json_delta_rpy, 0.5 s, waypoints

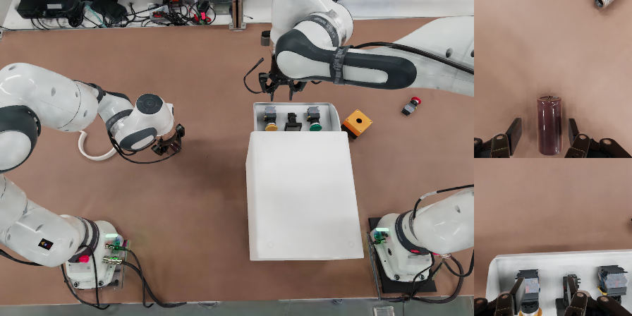R 387 -121 297, -11 -4 -99, -1 -100 4, 50. L 350 275 23, 7 6 -100, 70 -71 1, 55. Camera -95 12 1038, 36 1 -93, -2 -100 -2

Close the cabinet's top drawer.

{"right": {"position": {"x": 60.2, "y": -35.1, "z": -28.4}, "rotation": {"roll": 2.2, "pitch": 24.7, "yaw": 1.1}}, "left": {"position": {"x": 6.5, "y": -1.7, "z": -5.0}, "rotation": {"roll": 0.6, "pitch": -0.1, "yaw": 0.3}}}
